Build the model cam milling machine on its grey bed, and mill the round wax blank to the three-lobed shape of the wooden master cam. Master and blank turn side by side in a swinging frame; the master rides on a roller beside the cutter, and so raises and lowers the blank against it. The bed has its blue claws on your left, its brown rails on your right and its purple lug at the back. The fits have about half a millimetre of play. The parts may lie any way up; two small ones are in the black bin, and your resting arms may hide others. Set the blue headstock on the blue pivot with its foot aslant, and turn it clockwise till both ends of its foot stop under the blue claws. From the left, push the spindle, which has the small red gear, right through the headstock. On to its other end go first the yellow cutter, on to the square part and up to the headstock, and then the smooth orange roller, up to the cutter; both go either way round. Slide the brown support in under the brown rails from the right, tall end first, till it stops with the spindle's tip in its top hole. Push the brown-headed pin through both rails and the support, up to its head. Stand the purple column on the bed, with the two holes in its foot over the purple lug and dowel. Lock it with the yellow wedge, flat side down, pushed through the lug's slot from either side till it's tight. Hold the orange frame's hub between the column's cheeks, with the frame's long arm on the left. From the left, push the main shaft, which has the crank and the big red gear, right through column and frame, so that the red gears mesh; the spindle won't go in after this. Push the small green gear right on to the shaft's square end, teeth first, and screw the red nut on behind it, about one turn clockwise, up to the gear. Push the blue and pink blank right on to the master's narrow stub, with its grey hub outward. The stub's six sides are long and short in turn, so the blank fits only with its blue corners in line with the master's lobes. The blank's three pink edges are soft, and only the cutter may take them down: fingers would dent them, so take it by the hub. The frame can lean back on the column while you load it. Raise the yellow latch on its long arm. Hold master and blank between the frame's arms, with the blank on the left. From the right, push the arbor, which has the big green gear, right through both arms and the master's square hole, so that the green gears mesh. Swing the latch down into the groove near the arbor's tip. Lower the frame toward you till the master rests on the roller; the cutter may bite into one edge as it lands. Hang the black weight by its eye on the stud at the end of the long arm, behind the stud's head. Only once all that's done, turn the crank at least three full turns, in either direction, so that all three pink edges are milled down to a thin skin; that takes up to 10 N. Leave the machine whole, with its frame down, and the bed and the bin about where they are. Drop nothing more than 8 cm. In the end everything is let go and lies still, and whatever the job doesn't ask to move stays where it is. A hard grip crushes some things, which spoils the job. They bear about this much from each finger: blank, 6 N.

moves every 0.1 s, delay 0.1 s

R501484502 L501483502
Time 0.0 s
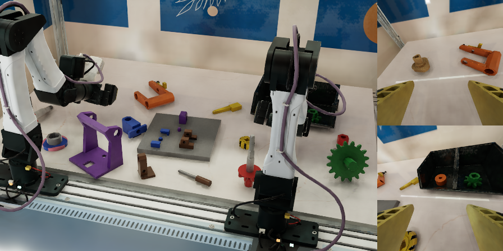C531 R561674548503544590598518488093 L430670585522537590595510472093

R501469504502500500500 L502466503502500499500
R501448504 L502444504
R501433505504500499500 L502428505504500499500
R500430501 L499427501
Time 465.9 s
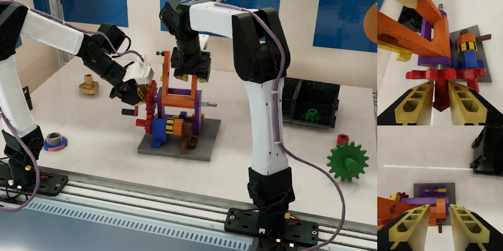C531 R501648551509587549598501479033 L470661549571569514484536408022

L502499499502501498490
hold
hold
hold
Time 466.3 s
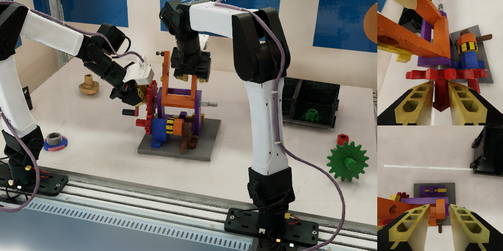C531 R501648551509587549598501479033 L471662549572568515484537409022

hold
hold
hold
L504497499501502499490
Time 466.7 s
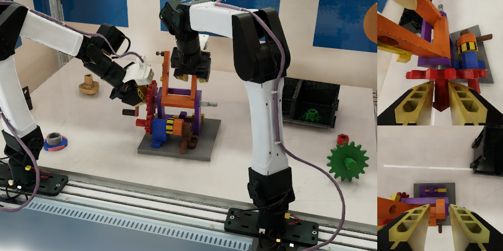C531 R501648551509587549598501479033 L471662549572567515484538409022

L506496498500502498490
L509495497500503497490
L511493496500504496490
L512492496499504495490
L512492496498504495490
L513492495498504495490
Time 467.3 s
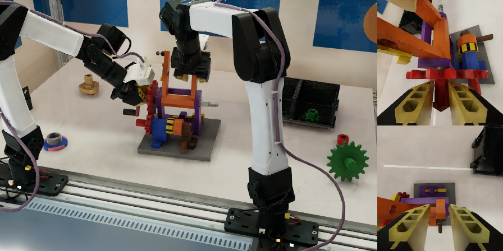C531 R501648551509587549598501479033 L471661549572567515484539409022

L514492495499504495490
L514492495499504495490
L513492496499504495490
L514490495499505494490
L516488494499506493490
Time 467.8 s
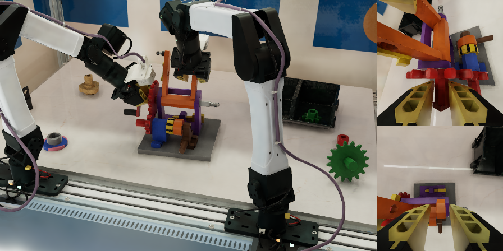C531 R501648551509587549598501479033 L472661549573567516484539409022

L517488494499506493490
L518486493499507492490
L520484492499508491490
L520484491499508491490
L520484492499508491490
L519484492499508491490
L517486493499507492490
L515488494499506493490
L513490495498505494490
L511491496498504495490
L509493497498504497490
L507495498498503498490
L505497499498502499490
L503499500497501500490
L502500500
L502500500
L502500500
L502500500
L502500500
L502500500
L502500500
L502500500
L502499500
L502500500498500500490
L501500500499500500490
L500500500
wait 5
R499485493500500500505
R499469486499500499505
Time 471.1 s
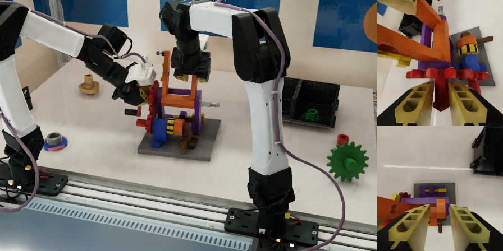C531 R501648551509587549598501479035 L472661549573567515484539409022

R510464492496499499500
R519467499492498498500
R530491506490498498500
R537515511489498497500
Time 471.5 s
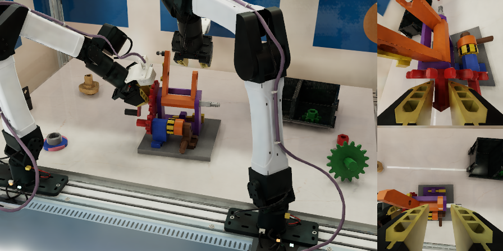C531 R503635552508586551598503480037 L472661549573567515484539409022

R538533512488497497500
R524530510490496498500
R523527512493495500500
R525523515495495502500
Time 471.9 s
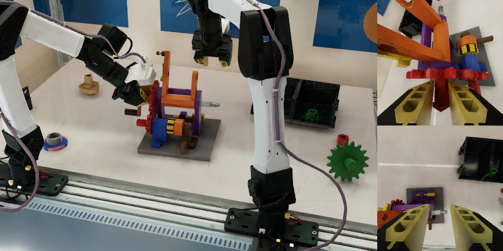C531 R516639555511589543597499478037 L472661549573567515484539409022

R533522518496495502500
R524517515497496502500
R523519514498495502500
R524521514497494502500
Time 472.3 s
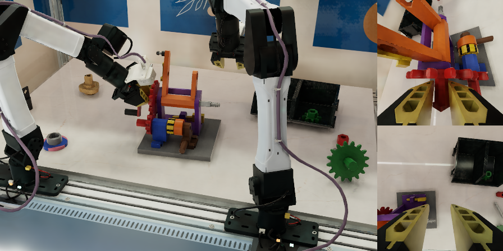C531 R527643559511590541597498477037 L472661549573567515484539409022

R531522515497494503500
R526518514498496502500
R525518512499495502500
R526519510499494503500
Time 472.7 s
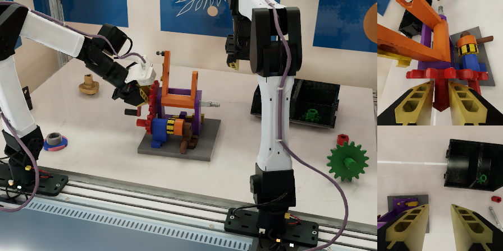C531 R538646562510591540598499478037 L472661549573567515484539409022

R532521511499494503500
R527518510500496503500
R526518509500495503500
R526519508500494503500
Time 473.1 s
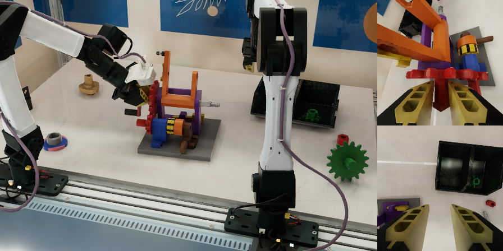C531 R550649564509591540598500479037 L472661549573567515484539409022

R532519509501494503500
R527518507500496503500
R527518506501495502500
R527518505501494503500
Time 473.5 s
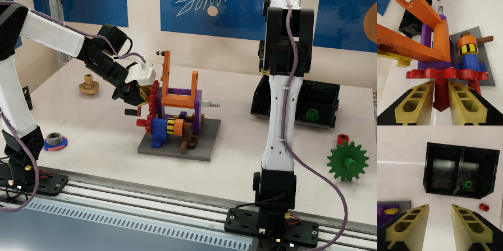C531 R560651564508591541598500480037 L472661549573567515484539409022

R534519504502494503500
R528516504502495502500
R527517503502495502500
R527517502503494502500
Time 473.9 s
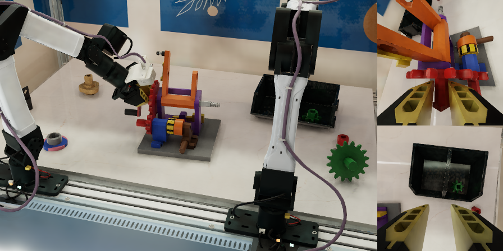C531 R571653563508590542598501480037 L472661549573567515484539409022

R533518501503493503500
R527517501502495502500
R525521501503495502500
R523526501503494502500
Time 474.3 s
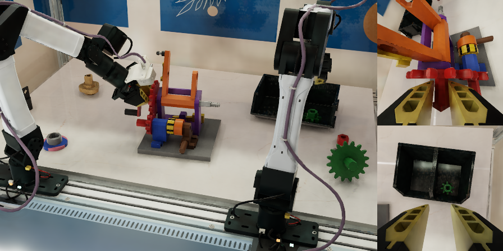C531 R582656562508590544598501481037 L472661549573567515484539409022

R525530500504494502500
R522523501503495502500
R511525505504496501500
R500526508504495501500
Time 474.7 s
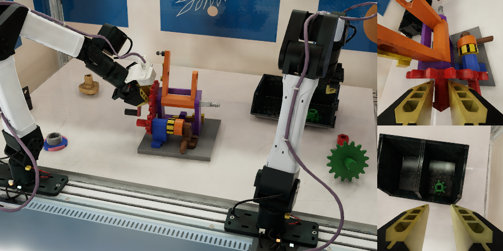C531 R591662559508589545598500482037 L472661549573567515484539409022

R497530507504496502500
R498526508504496502500
R498521510504497501500
R499519509504497501500
